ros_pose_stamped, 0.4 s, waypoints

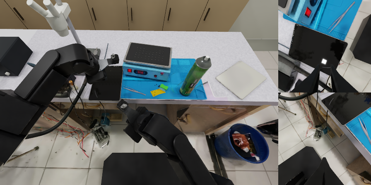R 364 63 123, 39 52 -77, 80 -60 0, 0. L 550 177 153, 27 -19 -94, -93 -32 -20, 20. Base. Camera 218 24 587, 50 0 -86, 0 -100 0
right_pose: {position: {x: 0.3645, y: 0.0628, z: 0.1228}, orientation: {x: -0.839, y: -0.423, z: -0.307, w: 0.152}}
right_gripper: {position: 0.0000}
left_pose: {position: {x: 0.5497, y: 0.1765, z: 0.1525}, orientation: {x: -0.795, y: 0.583, z: -0.169, w: 0.003}}
left_gripper: {position: 0.0202}
base: {forward: 0.0000, left: 0.0000, turn_left: 0.000}

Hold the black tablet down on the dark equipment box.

right_pose: {position: {x: 0.3652, y: 0.0622, z: 0.1227}, orientation: {x: -0.840, y: -0.423, z: -0.305, w: 0.151}}
left_pose: {position: {x: 0.5496, y: 0.1762, z: 0.1528}, orientation: {x: -0.795, y: 0.583, z: -0.170, w: 0.002}}
left_gripper: {position: 0.0199}
base: {forward: 0.0183, left: 0.0060, turn_left: 0.000}
